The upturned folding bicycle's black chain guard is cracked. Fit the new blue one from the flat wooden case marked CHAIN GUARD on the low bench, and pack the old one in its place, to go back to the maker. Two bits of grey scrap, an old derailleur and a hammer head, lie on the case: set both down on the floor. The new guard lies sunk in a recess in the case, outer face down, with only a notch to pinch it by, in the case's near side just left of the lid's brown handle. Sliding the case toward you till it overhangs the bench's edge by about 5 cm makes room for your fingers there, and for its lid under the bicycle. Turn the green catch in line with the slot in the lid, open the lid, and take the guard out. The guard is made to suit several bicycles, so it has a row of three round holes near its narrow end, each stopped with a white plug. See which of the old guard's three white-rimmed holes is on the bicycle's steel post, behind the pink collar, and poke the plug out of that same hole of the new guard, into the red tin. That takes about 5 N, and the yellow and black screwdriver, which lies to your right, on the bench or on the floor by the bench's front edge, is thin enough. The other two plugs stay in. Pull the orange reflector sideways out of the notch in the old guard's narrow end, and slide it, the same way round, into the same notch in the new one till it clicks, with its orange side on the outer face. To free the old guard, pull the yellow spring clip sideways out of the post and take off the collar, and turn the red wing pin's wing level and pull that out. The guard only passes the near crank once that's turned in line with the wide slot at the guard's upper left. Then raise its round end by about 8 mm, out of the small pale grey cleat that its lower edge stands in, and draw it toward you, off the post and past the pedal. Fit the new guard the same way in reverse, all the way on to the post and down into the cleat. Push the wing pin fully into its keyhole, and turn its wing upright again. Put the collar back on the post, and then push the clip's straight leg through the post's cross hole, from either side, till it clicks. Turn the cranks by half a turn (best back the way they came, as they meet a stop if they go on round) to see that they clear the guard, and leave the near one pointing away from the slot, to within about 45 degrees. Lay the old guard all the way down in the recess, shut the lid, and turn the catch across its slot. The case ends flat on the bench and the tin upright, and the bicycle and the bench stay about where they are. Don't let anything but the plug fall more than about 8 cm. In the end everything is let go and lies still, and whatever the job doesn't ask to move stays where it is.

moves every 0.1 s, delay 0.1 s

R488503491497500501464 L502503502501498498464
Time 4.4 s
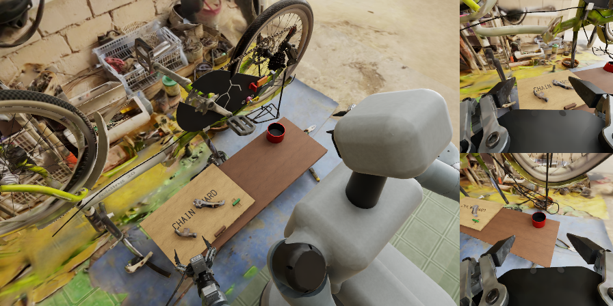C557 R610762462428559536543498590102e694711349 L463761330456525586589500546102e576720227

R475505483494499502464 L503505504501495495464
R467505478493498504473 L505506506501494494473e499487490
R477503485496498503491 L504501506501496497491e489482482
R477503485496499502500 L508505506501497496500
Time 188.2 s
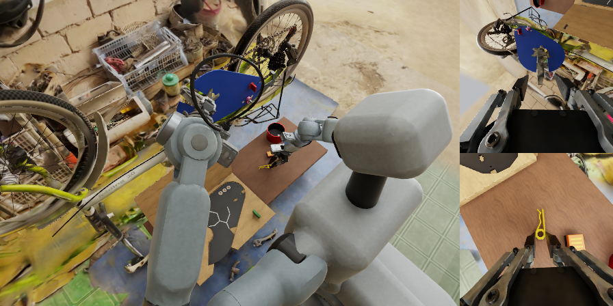C557 R549820440453588490480500598021e664723415 L481648383493560580442562448054e473641242

R500501499500500500479
R500500499500500500479
R500500499
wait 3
R500478501504500502490
R501456503508500504490
R501453505513499506490
R501464505517499507490
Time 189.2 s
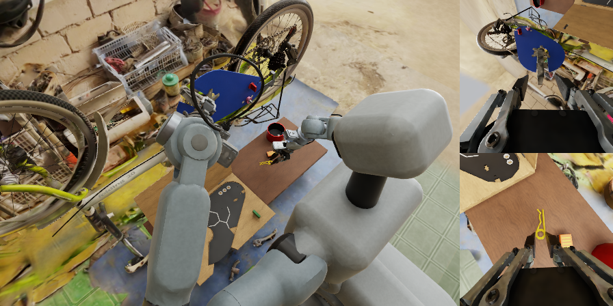C557 R550810442450587498481491598021e669718414 L481648383493560580442562448054e473641242

R503472502518499508490
R504472502518499508490
R504473502518499508490
R503473502518498508490
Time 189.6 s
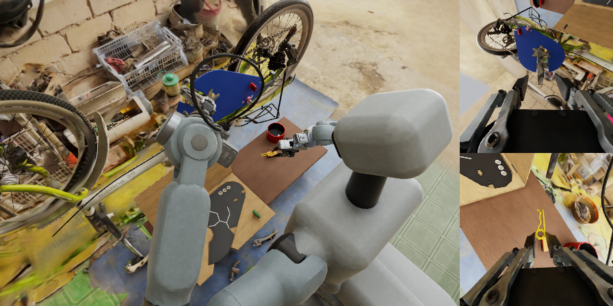C557 R551798445441578521483463591021e679709411 L481648383493560580442562448054e473641242

R504474502517498507490
R505474503517499507490
R504474504518499507490
R504474503518499507490
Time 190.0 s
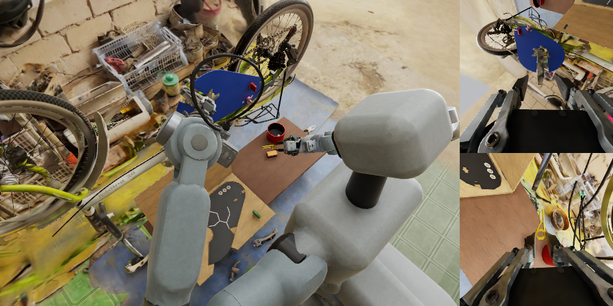C557 R552787448432563539488438578021e684700410 L481648383493560580442562448054e473641242

R503473504517498507490
R502472505517498507490
R502471507518498507490
R501470507517497508490
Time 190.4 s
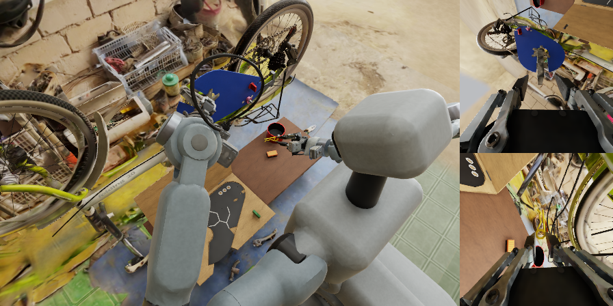C557 R553774451426542552494419558021e686695409 L481648383493560580442562448054e473641242

R500468509517496507490
R500467512518496506490
R496461515518494506490e500491503
R494459517517493506490e499488506
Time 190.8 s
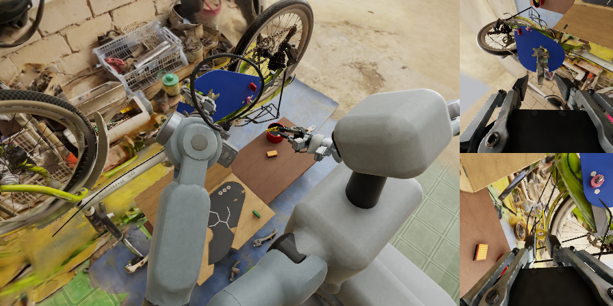C557 R552760455419520555501406535021e686691411 L481648383493560580442562448054e473641242

R490452521516491504490
R486450522515489502490
R482445524515487502490
R481446525513487501490
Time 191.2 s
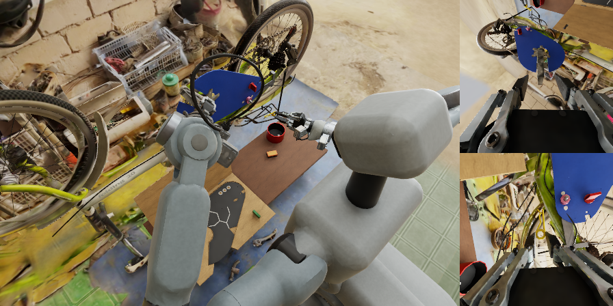C557 R547741462411504545503401515021e684683415 L481648383493560580442562448054e473641242

R471454525511490500490
R461462523508493500490
R476473517504498503490e505557482
R491480510503500503490
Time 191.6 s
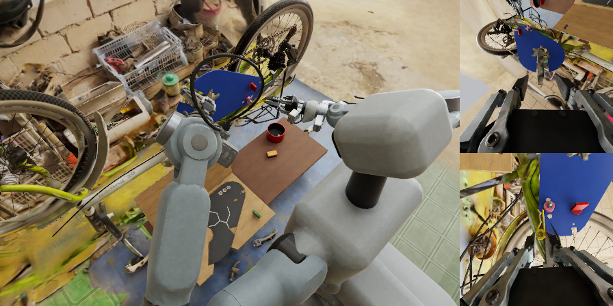C557 R536727469405501532500400503021e684687415 L481648383493560580442562448054e473641242

R500497503
R500499502
R500499502
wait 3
R498499498
R496500496
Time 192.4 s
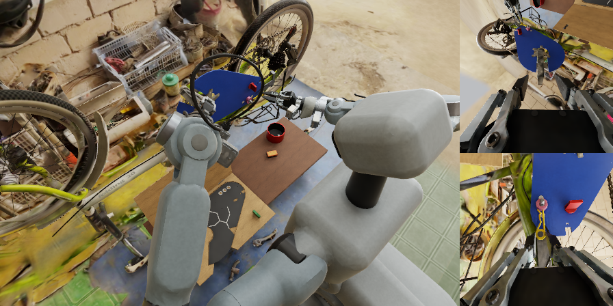C557 R534724471405499532502400501021e684692414 L481648383493560580442562448054e473641242

R496500495
R498500497
hold
R498500498
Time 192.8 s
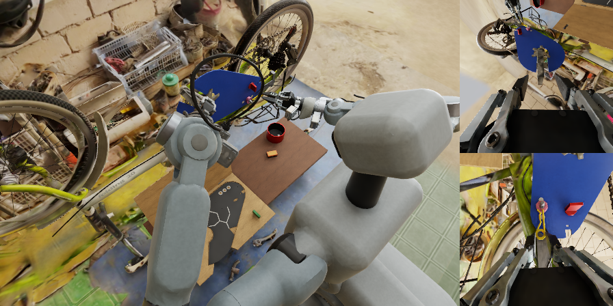C557 R533724470405499532502400501021e684693414 L481648383493560580442562448054e473641242

R496500496
R495500495
R495500495
R497500497
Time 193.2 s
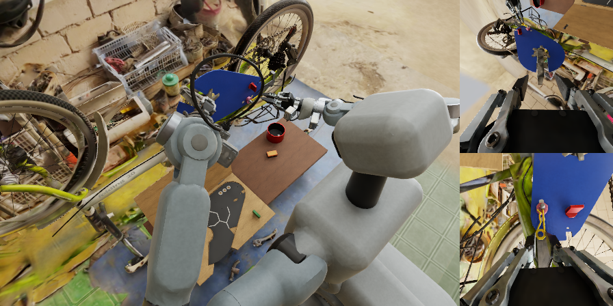C557 R532724469405499532502400501021e683694414 L481648383493560580442562448054e473641242

R499500498
hold
hold
R497500497
R495500495
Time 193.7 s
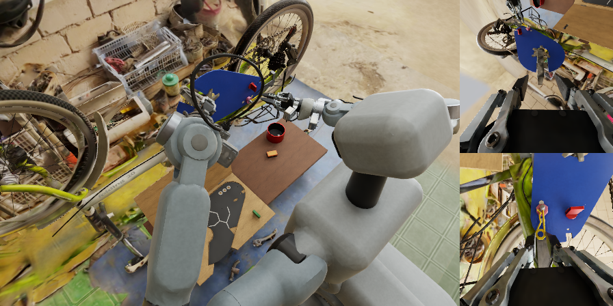C557 R532724468405499532502400501021e683695413 L481648383493560580442562448054e473641242

R494499494
R495499495
R495499494
R494499492
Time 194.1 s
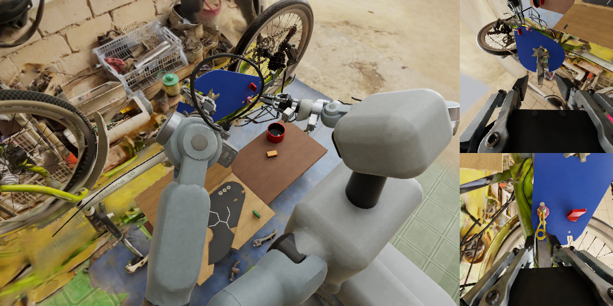C557 R530724467406499533501400501021e683697413 L481648383493560580442562448054e473641242

R494499491
R496499494
R498499496
R499499497
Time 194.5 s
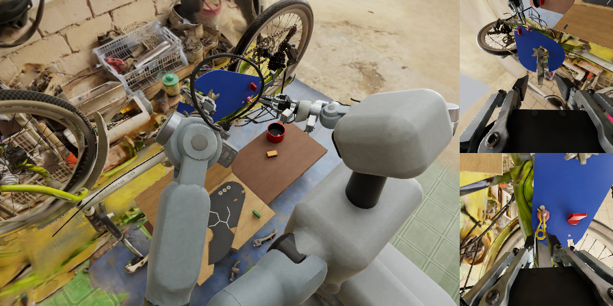C557 R529724466406499533501400501021e682699413 L481648383493560580442562448054e473641242

R499499497
R499499497
R499499497
R499499498
R499499498
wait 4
R500500500500500500521
R500500500500500500521
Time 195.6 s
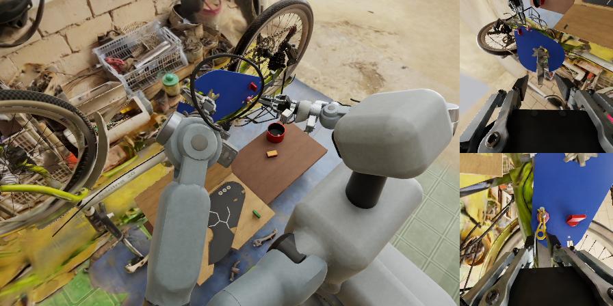C557 R528724465405499532502400501022e682699413 L481648383493560580442562448054e473641242

R500500501500501500518
R501501503500501500506
R501501502
R501501502
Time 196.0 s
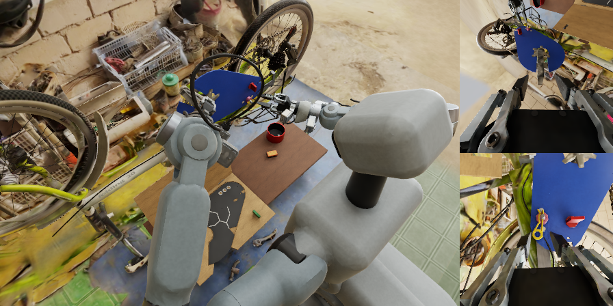C557 R528724465405499532502400501041e682697413 L481648383493560580442562448054e473641242

hold
R515502497
R529504492499501500500
R529508489
R521521488495501499500
R518533490491503499500e505502494
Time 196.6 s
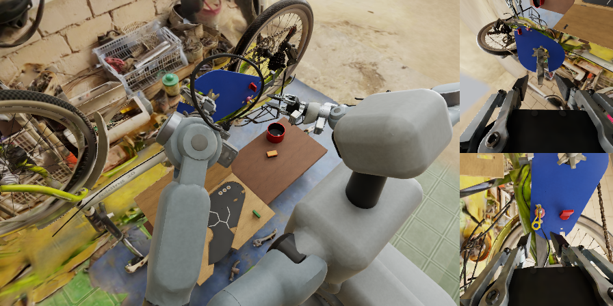C557 R538724463406498534504400502041e684680416 L481648383493560580442562448054e473641242

R520536494489505501500
R512521497493503501500
R510522499493503500500
R512527499491505501500
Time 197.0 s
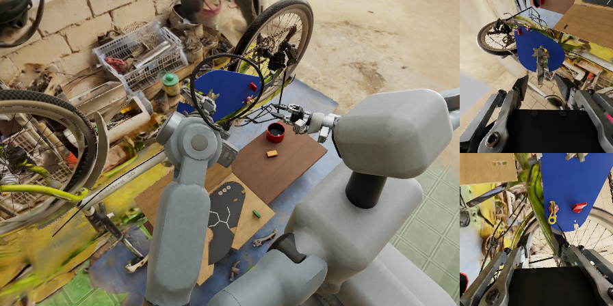C557 R544735461408501539504401514041e686684413 L481648383493560580442562448054e473641242

R515536498489506501500
R510525498493504500500
R508525500492503499507
R510530500488504498507
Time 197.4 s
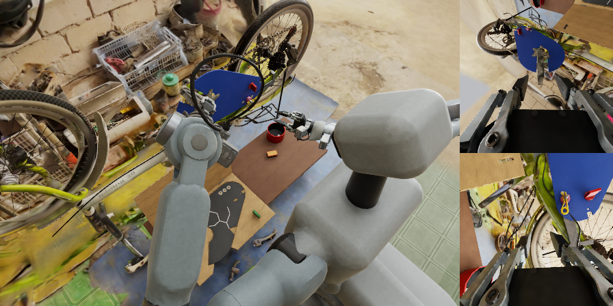C557 R548746460410506544506403525041e688690408 L481648383493560580442562448054e473641242

R511532499488504497505
R509532498487503495500e503506493
R509536498484504494500e502505494
R506522500489503497500
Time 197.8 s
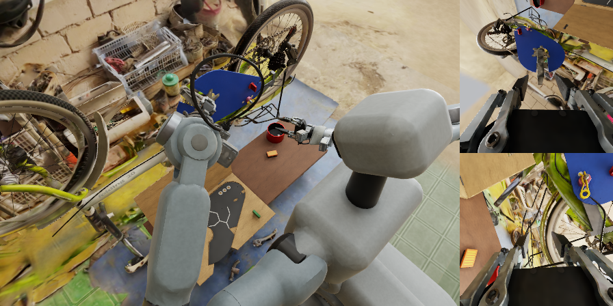C557 R552760460414519547503410543047e689692406 L481648383493560580442562448054e473641242

R504521499489502495500
R505529499485502493500
R504529499484501492500
R504528501484501491500
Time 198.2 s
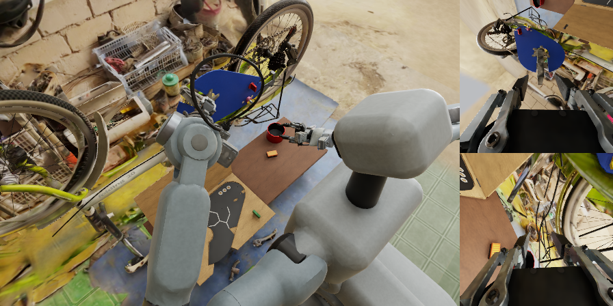C557 R555771459418536544498420561047e689692407 L481648383493560580442562448054e473641242

R503527502484501490500
R502526502484501490500
R501524503484501491500
R501524503484501491500
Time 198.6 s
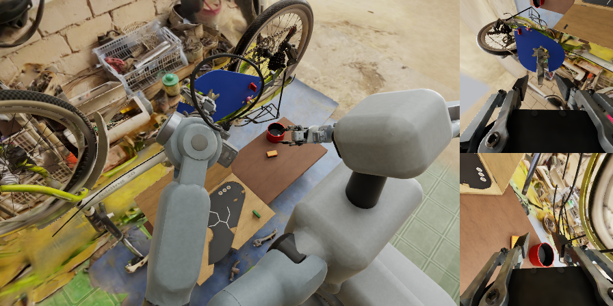C557 R556783459425557533488439578047e687694409 L481648383493560580442562448054e473641242

R501524503484500491500
R501523504484500491500
R501523506484501490500
R500523505484501490500
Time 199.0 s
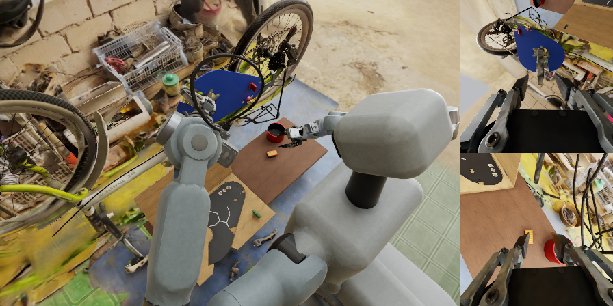C557 R557794458434574517481462591047e682702411 L481648383493560580442562448054e473641242

R499520505486501492500
R499518505488501493500
R500515504490501494500
R500508504495501497500
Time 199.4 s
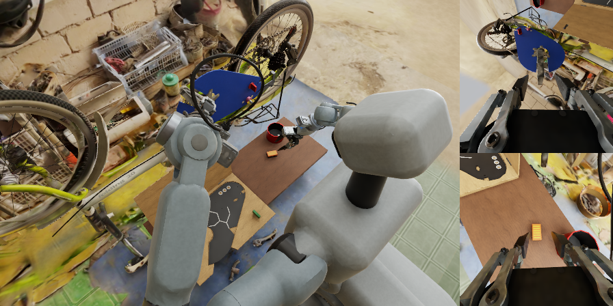C557 R558802458444583501478484596047e675711414 L481648383493560580442562448054e473641242

R500507503496501498500
R501508500495500497500
R501508500495500497500
R500507502495501497500
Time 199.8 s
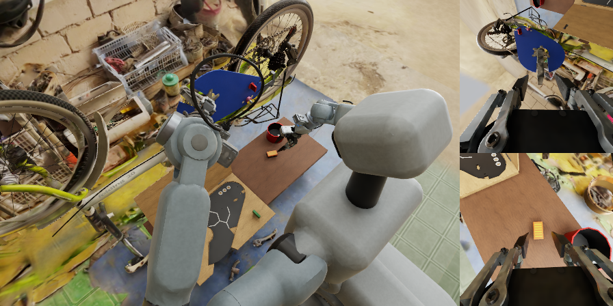C557 R558805459447585496478491597047e671714416 L481648383493560580442562448054e473641242

R500507501496501497500
R500506501496500498500
R501506500496500498500
R501505501497500498500
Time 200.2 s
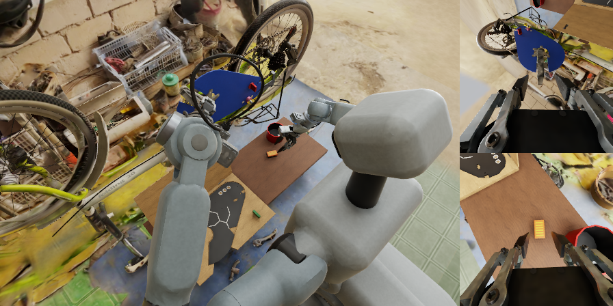C557 R558808459450586491479498598047e668717417 L481648383493560580442562448054e473641242

R500502500
hold
hold
hold
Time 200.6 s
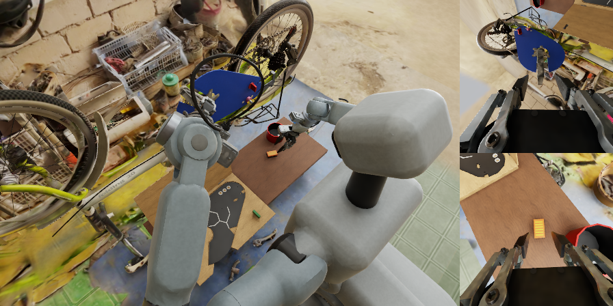C557 R558809459451587489478500598047e666718418 L481648383493560580442562448054e473641242

hold
R497508499
R494513498
R493514497500499500500
R495509500
R496507501
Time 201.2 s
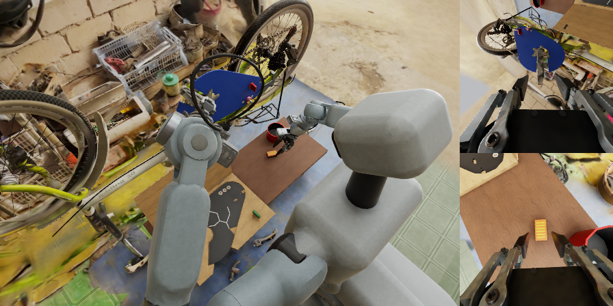C557 R556813458452587489478501597047e664720418 L481648383493560580442562448054e473641242

R496506500
R496506500
R496505500
R497505501
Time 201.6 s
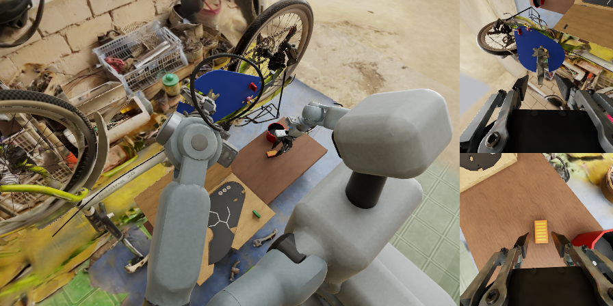C557 R555816458452587488478501597047e662722418 L481648383493560580442562448054e473641242

R496505500
R497504501
R498502501500499501460
R499500501500499501460
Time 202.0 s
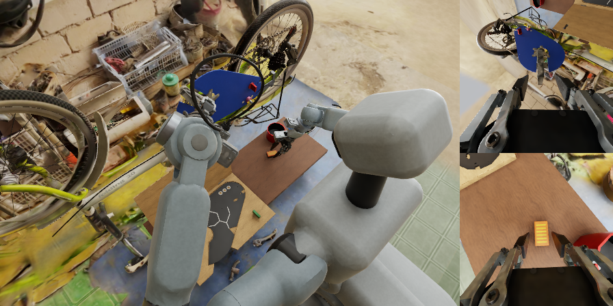C557 R554818457452587488477500597042e661723418 L481648383493560580442562448054e473641242

R500500501500500500463
R500499500500500500473
R499499500500500500473
R499500500500500500473
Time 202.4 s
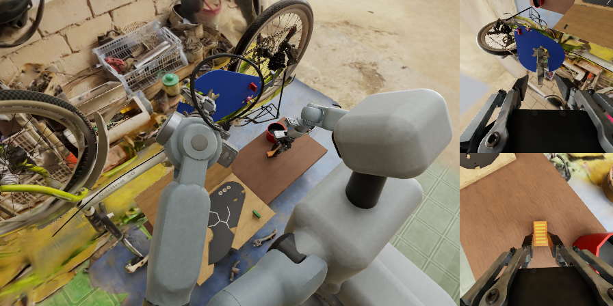C557 R554818458451587488477500597027e662722418 L481648383493560580442562448054e473641242

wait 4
R501476500503500502490
R501452501505500504490
R502444503510500509490
R502449501513501513490
R506456496513500513490
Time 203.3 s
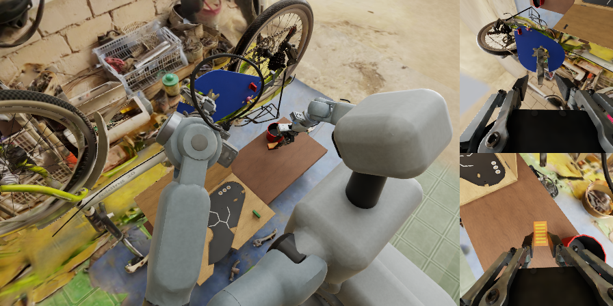C557 R554800460443582498479488597027e671714416 L481648383493560580442562448054e473641242

R506456496514500513490
R506457497514500513490
R505458495514500512490e524455490
R505458497514500511490e520463487
